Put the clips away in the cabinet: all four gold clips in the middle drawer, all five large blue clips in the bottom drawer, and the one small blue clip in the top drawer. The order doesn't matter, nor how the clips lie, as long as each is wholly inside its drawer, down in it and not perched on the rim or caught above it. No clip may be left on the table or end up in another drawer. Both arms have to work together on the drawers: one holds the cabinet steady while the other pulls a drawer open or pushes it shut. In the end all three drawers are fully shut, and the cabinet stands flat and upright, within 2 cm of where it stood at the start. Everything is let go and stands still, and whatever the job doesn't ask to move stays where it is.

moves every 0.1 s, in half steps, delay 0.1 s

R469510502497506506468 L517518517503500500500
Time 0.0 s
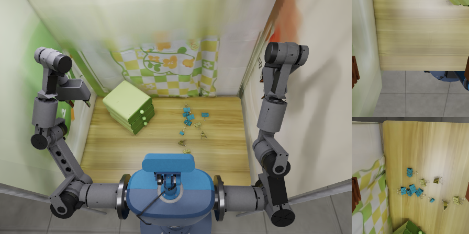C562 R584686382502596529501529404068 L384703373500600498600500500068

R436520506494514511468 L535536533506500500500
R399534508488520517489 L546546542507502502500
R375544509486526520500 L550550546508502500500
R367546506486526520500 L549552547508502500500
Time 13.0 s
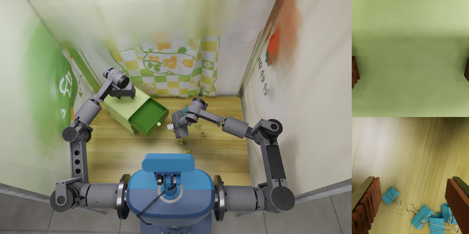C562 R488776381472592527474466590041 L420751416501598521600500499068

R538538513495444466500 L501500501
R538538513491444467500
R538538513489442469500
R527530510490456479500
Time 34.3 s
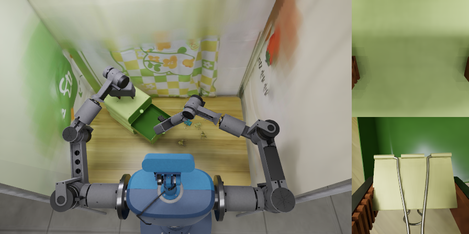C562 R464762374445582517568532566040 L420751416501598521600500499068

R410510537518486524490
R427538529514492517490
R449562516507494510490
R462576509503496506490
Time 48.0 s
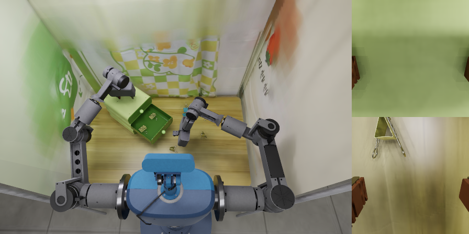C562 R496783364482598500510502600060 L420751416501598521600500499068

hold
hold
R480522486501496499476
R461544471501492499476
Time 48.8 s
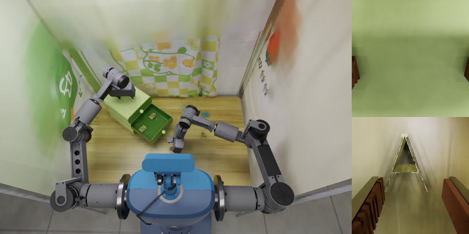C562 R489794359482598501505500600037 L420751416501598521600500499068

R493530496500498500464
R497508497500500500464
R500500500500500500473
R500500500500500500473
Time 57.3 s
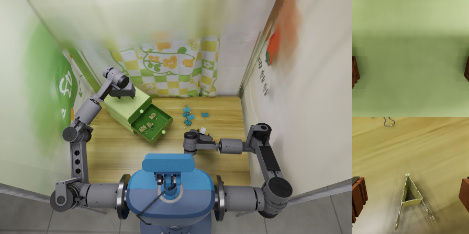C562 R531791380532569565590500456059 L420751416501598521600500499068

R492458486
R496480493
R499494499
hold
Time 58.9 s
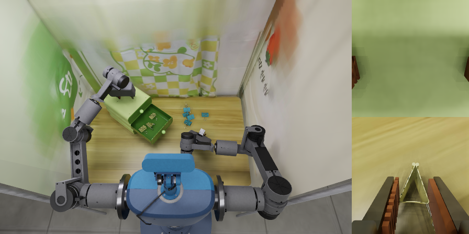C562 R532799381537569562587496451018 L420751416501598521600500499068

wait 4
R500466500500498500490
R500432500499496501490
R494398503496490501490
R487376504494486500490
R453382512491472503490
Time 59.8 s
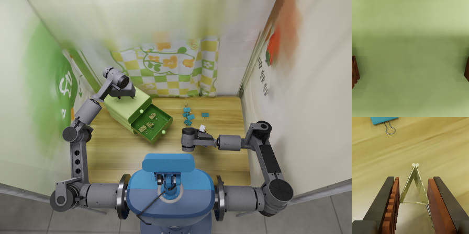C562 R531784381534571562590495457017 L420751416501598521600500499068

R423398519487458504490
R399426522489446505490
R381448524491438506490
R374460525497436506490
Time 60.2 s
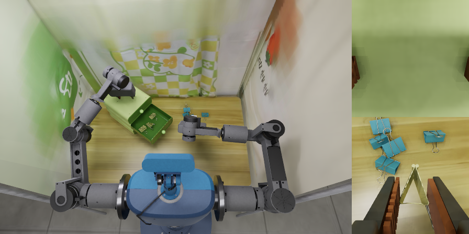C562 R513765385510577563599495491017 L420751416501598521600500499068

R374464525501436507490
R372470523507436507490
R372474526513438507490
R392506527514450506490
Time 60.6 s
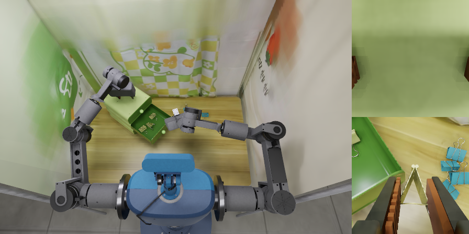C562 R489758390480576562594498533016 L420751416501598521600500499068

R410536525511462506490
R440564522507478504490
R461580521504490501490
R477578517
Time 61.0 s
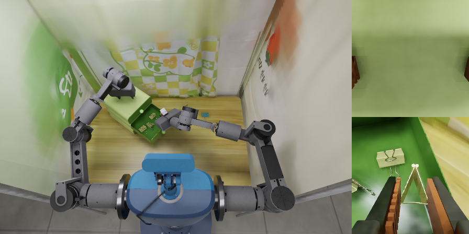C562 R469766396459569559580496559016 L420751416501598521600500499068

R486568511
R494536506500500500516
R497510500500500500516
R500500500500500500507
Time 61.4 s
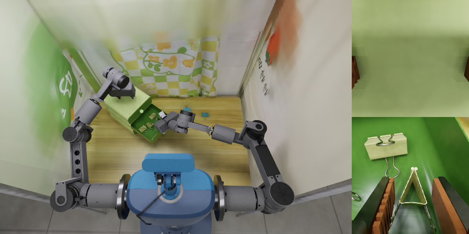C562 R467777398459569559580496560028 L420751416501598521600500499068

hold
hold
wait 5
R509472486
R516442473499498501500
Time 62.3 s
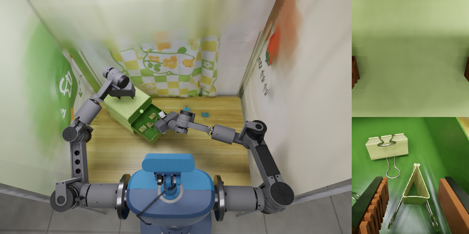C562 R467776397458569559579496561032 L420751416501598521600500499068

R532440441497496500500
R544448407494494500500
R543492397494492500500
R538534402496492501500
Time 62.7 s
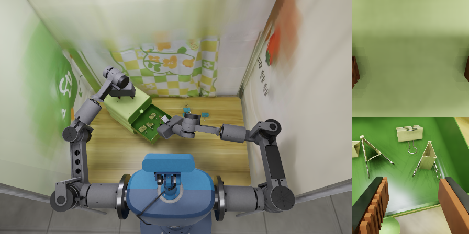C562 R473766381455571555577499564032 L420751416501598521600500499068

R518554444496494501478
R500560486497498500478
R497538500500500500492
R500512500 L501502499
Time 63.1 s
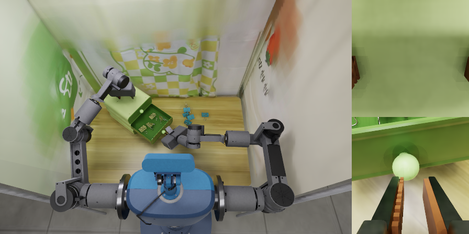C562 R477776372454572552575500566011 L420751416501598521600500499068

R500500500
hold
hold
R486500508
R471500517
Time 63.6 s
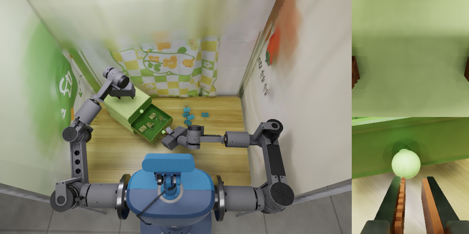C562 R476777373454571553575500566010 L420751416501598521600500499068

R454502528504492507500
R443502539510486513500
R431504553515482519500
R421502562519478523500
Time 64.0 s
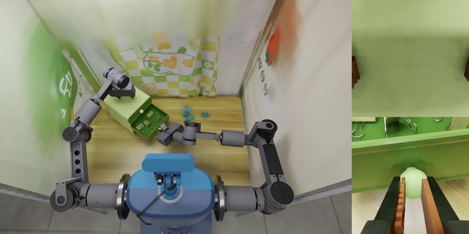C562 R466777380445565553570501571010 L420751416501598521600500499068

R421504562519480523500
R423506561519482523500
R444504543514488514500
R466504528508494509500
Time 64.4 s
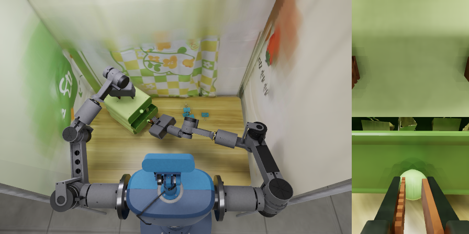C562 R450777393429547552559501581010 L420751416501598521600500499068

R473500518504496504500
R476500515
R486500508
hold
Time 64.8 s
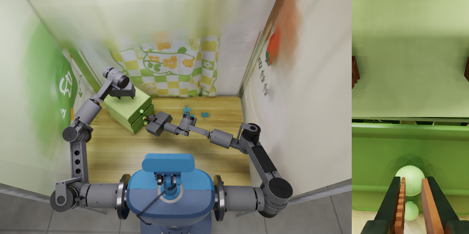C562 R445777397427544552557500582010 L420751416501598521600500499068

hold
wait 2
R497500503
R497500503
R497500503
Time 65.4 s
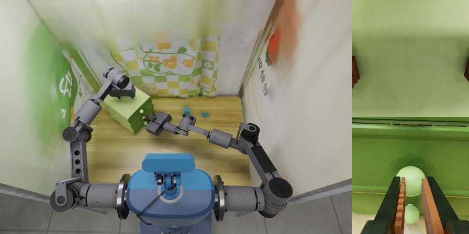C562 R444777397426544551557500582010 L420751416501598521600500499068

R497500503
R496500501
R496500501
R500500500
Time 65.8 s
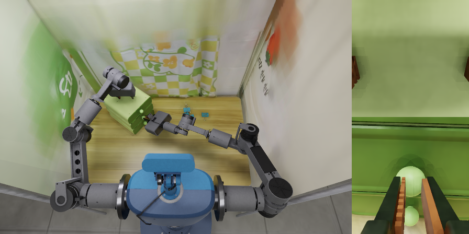C562 R443777398426544551557500582010 L420751416501598522600500499068

R500500500
hold
hold
hold
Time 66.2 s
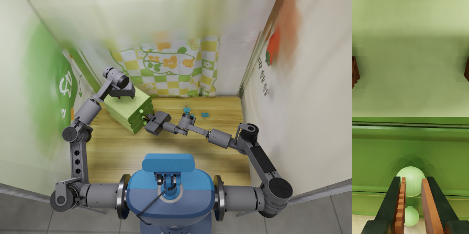C562 R443777398426544551557500582010 L420751416501598522600500499068

hold
R519502488500500500526
R537504472500500500526
R534546484497506503507
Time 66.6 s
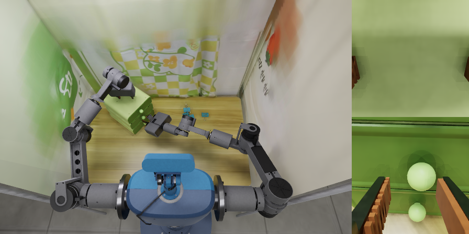C562 R445777395426544551557500583032 L420751416501598522600500499068

R518586493493508507500
R507578493493506504500
R503556497494506503500
R499528499
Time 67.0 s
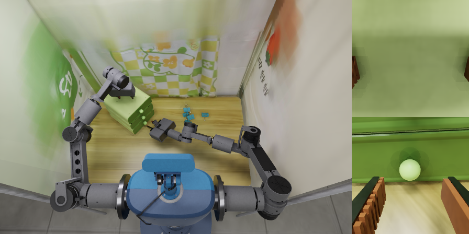C562 R449790394427544553561505579036 L420751416501598522600500499068

R500508497
hold
hold
hold
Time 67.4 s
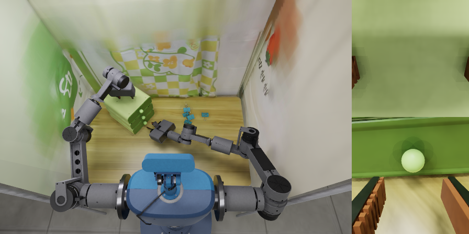C562 R449793393427544553561507579036 L420751416501598522600500499068

hold
R480510517
R460522533500500503500
R454520525
R463518519
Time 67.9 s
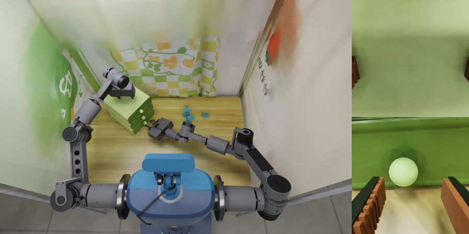C562 R445796398427543554562506579036 L420751416501598522600500499068

R479508507499500501473
R493500498497502503473
R499498499500500500489
R500500500500500500489
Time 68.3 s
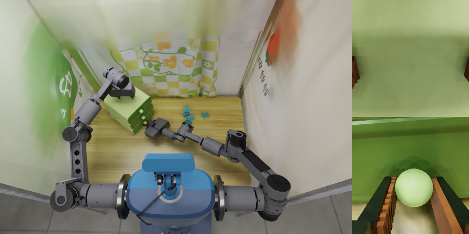C562 R440798399427543553561507579021 L420751416501598521600500499068

R500500500500500500489
hold
hold
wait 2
R524500482492498491490
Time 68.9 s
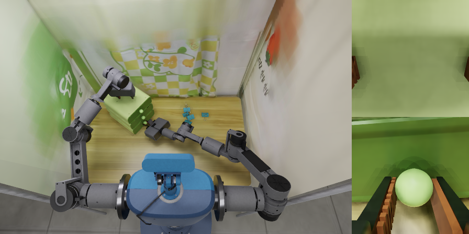C562 R440798399427543553561507579021 L420751416501598521600500499068

R550500463486498483490
R570500449483498474490
R583502442481498471490
R589500439479498470490
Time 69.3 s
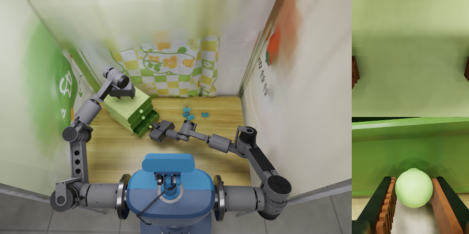C562 R451798390433558546561508579021 L420751416500598521600500499068

R587500438478498471490
R570500449482498476490
R557500461486498480490
R531500481493498490515
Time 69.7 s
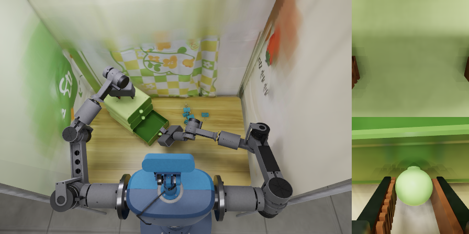C562 R467798378445576535561508579021 L420751416500598521600500499068

R509500497497500497515
R500500500500500500506
hold
hold
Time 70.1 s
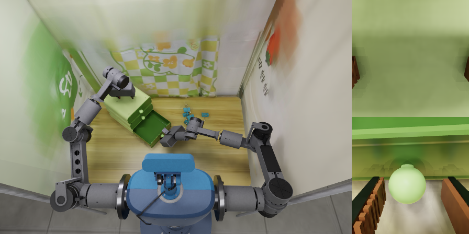C562 R470798377447578534562508578035 L420751416501598521600500499068

hold
hold
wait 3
R524484502499502493524
R549468502497504489524
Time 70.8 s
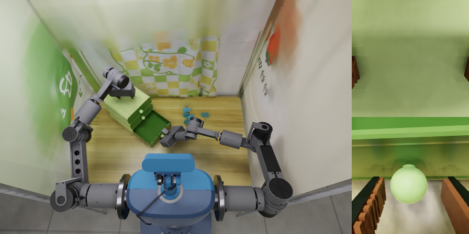C562 R471798376448579534561507579045 L420751416501598521600500499068

R572458534493510484506
R587454564489518480500
R598466572485530479500
R602480568481540480500
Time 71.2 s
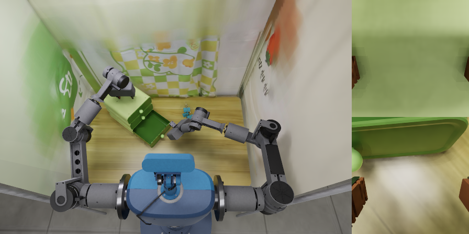C562 R484791383459585533567504574060 L420751416501598521600500499068

R605492565482548484500
R605498562483552488500
R605500562483552491500
R605500562486552494500
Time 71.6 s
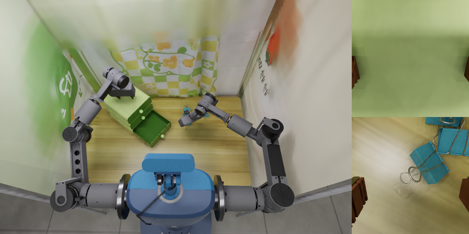C562 R507789397481593530589503546060 L420751416501598521600500499068

R607502561489552494500
R607502561492552494500
R581500547493542496500
R557500533496530496500
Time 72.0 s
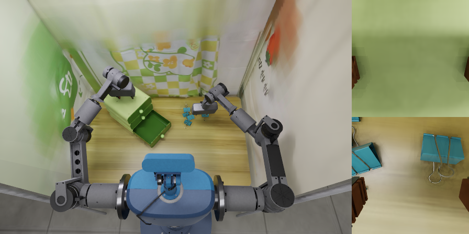C562 R530789411497597526600501508060 L420751416501598521600500499068

R527500516499514499500
R506500503
hold
hold
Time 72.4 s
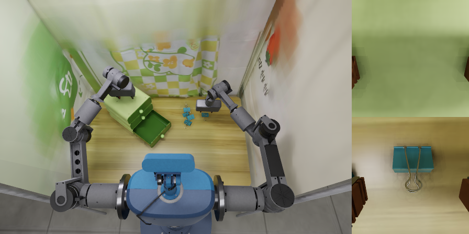C562 R537789415502597524600499495060 L420751416501598521600500499068

hold
R501524504
R503550509
R501562510
R501564510
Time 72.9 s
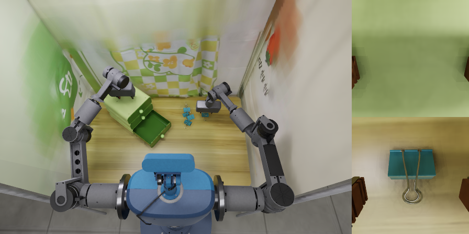C562 R537795417502597524600500495060 L420751416501598521600500499068

R500556506
R499546504
R499524501499500499468
R499508499499500499468
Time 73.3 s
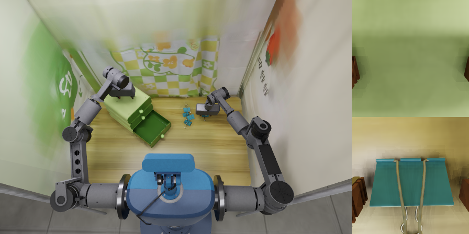C562 R538806418502597524600500495051 L420751416501598521600500499068

R500500500500500500486
R500500500500500500486
R500500500500500500486 L500500500
hold
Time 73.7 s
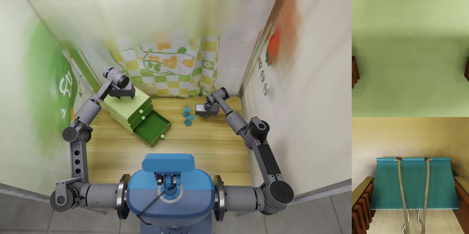C562 R537806418502597524600499495043 L420751416501598521600500499068

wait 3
R496470499501494504490
R489442497501488507490
R456430487505478511490
R420430472508470517490
R402448465510466519490
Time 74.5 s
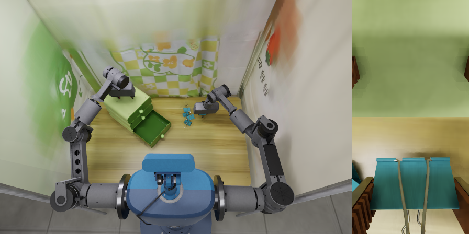C562 R529795415492596526600506508043 L420751416501598521600500499068

R394466463512466519490
R387474459512466519490
R387476459512468519490
R387476459515468521490
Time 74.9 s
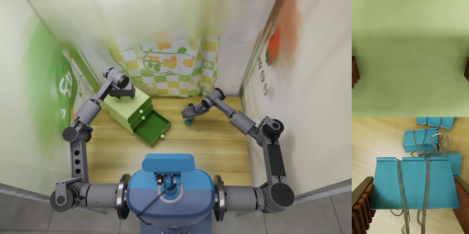C562 R507787407472591530593518533043 L420751416501598521600500499068

R386474457518468521490
R387476459519470523490
R387476459521470524490
R388476456522472523490
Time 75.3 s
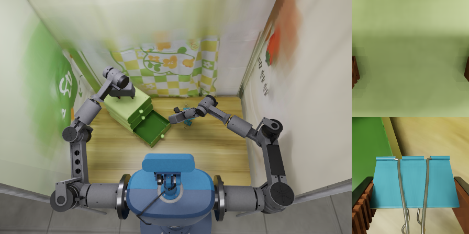C562 R486782400453582533581525554043 L420751416501598521600500499068

R386476457525472520490
R386484457525474517490
R389492460524478519490
R406518472520482514490
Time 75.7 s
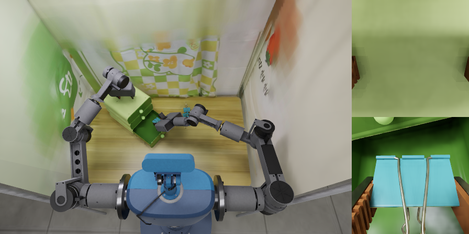C562 R461777391434567535564525573043 L420751416501598521600500499068

R423542480515486510490
R441562491508492506490
R456574498
R470568501
